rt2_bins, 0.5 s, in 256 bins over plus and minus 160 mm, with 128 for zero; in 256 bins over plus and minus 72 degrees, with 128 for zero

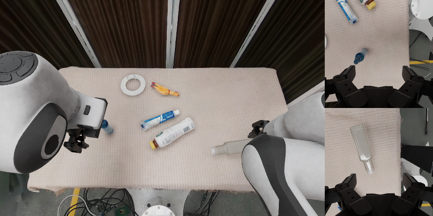R 347 -264 258, -1 -2 -100, -100 -5 1, 85. L 333 249 303, 1 2 -100, -100 1 -1, 85. Camera 199 15 841, 40 4 -91, 13 -99 1

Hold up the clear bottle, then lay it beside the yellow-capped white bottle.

0 150 117 91 129 127 136 0 128 128 128 128 128 128 0
